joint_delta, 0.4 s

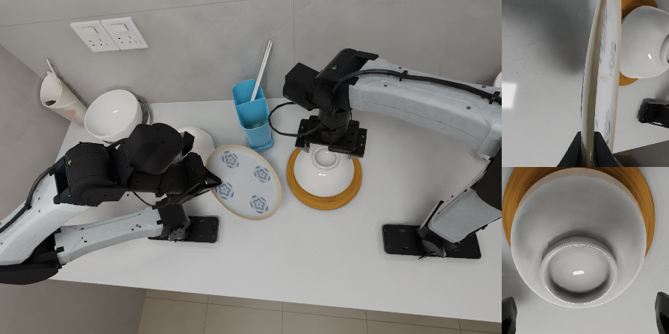R joints 53 96 82 -77 0 64, 177 -75 145, -1 -2 -100, -20 -98 3, 94. L joints -59 35 52 -74 3 -82, 72 172 207, 24 -50 -83, 30 -78 55, 7. Camera -114 -9 727, 39 18 -90, 8 -98 -16

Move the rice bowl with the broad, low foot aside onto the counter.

R503501457556509439499 L507498490514509487493
